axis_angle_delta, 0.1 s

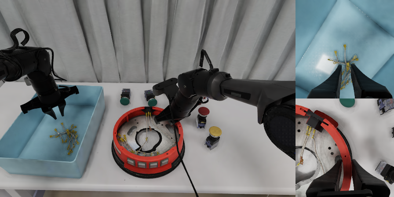R 452 -101 62, 32 12 -94, 47 -88 5, 18. L 459 276 86, 11 5 -99, 54 -84 2, 16. Camera -2 -16 552, 75 0 -66, -1 -100 -1

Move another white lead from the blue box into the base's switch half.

right position: -0.3 -0.3 -0.5; rotation: 0.08 0.71 -0.70 1.9; gripper: 1.3
left position: 1.1 0.7 -3.6; rotation: -0.05 1.00 0.01 2.2; gripper: 1.7
